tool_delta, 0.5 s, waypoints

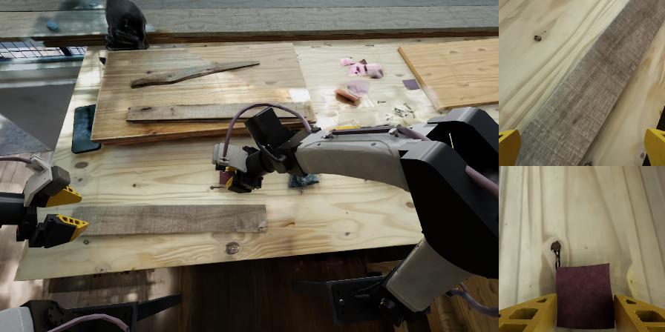R -26 551 238, -64 77 3, 5 0 100, 37. L -348 498 128, 63 76 16, 59 -34 -74, 85. Camera 577, 4 90 44, 100 -4 0

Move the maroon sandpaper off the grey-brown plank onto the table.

R507503511504504498495 L551562561500485560509
